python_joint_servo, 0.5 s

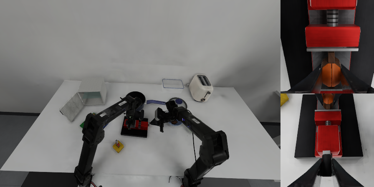R joints 17 95 71 -44 -40 -62, 320 -91 93, 4 70 -71, 100 -8 -2, 13. L joints -35 120 106 -74 -1 58, 334 63 56, -1 0 -100, -100 7 1, 23. Camera -80 8 824, 68 -1 -73, 3 -100 3
right.servo_j([0.292, 1.667, 1.233, -0.773, -0.700, -1.080])
right.gripper.move(0.013)
left.servo_j([-0.611, 2.097, 1.844, -1.295, -0.013, 1.020])
left.gripper.move(0.023)

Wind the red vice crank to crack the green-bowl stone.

right.servo_j([0.268, 1.761, 1.321, -0.787, -0.702, -1.109])
right.gripper.move(0.003)
left.servo_j([-0.613, 2.091, 1.836, -1.287, -0.006, 1.019])
left.gripper.move(0.013)
